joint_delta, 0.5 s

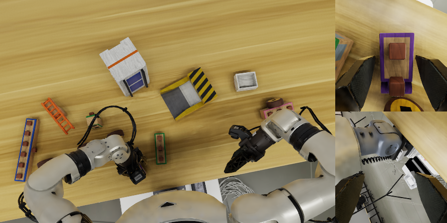R joints -37 -81 70 -4 68 53 68, 103 -176 138, -44 69 -57, 30 -49 -82, 63. L joints -48 44 -93 3 13 -15 -56, 141 82 19, -34 -16 -93, -41 91 -1, 50. Camera 126 -11 894, 19 -4 -98, -18 -98 0

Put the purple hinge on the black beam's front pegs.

R500500500500500500500502 L508491493522514491514499
